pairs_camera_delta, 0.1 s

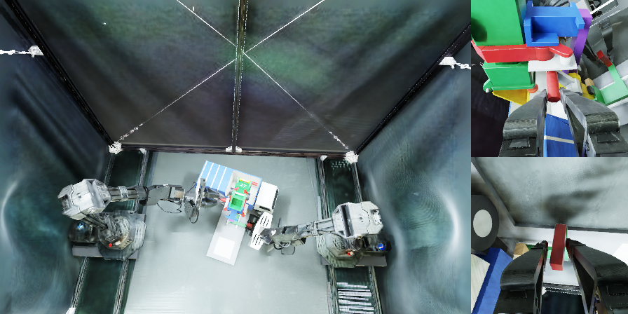R 58 299 1218, -41 5 91, -42 88 -24, 18. L -54 168 1117, 96 20 21, -26 90 35, 13. Camera 1257, 3 -44 -90

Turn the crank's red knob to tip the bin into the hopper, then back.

R: position x=+0 y=+0 z=+0 rotation rx=+0.1 ry=+0.0 rz=-0.1 grip=-2 | L: position x=+0 y=-6 z=+4 rotation rx=+0.0 ry=-0.4 rz=-0.8 grip=-13
